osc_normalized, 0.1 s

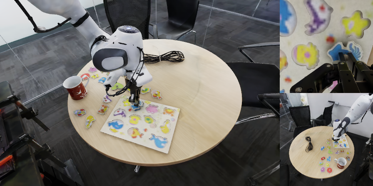R 590 -100 32, -7 -1 -100, 80 60 -7, 12. Camera 341 -493 589, 39 56 -73, 75 -65 -9

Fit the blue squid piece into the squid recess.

[0.002, -0.001, -0.006, 0.000, 0.000, 0.000, 1.00]
